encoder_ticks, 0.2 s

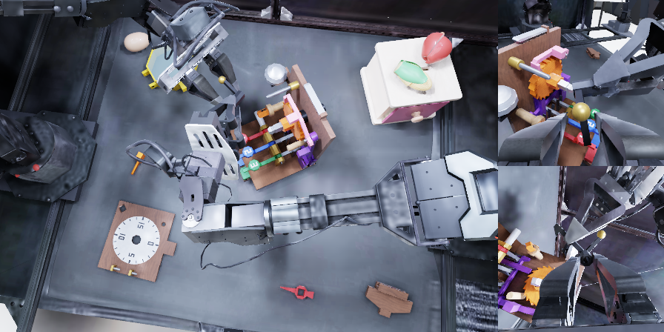R joints 12 42 -31 -70 100 3, 93 47 209, 96 -5 -29, 29 22 93, 15. L joints 44 7 28 -77 67 112, 120 58 179, -53 -76 -38, -84 53 13, 27. Camera -128 -18 718, 23 4 -97, 13 -99 -1
2187,2523,1696,1250,3189,2077,15,2551,2130,2372,1173,2810,3325,27

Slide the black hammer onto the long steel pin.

2187,2523,1696,1250,3189,2077,0,2549,2134,2375,1176,2811,3324,28
